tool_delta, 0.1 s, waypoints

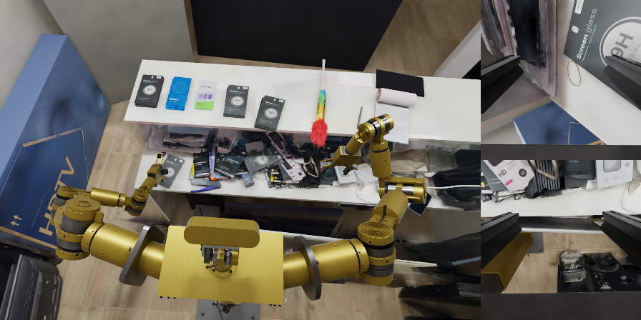R 458 1198 547, 0 100 2, 100 0 -6, 91. L -390 1394 701, 4 64 77, -4 77 -64, 91. Camera 1464, 2 89 45, 100 -2 0

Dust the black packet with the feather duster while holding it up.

R500500496500500500500 L502503503500500500500
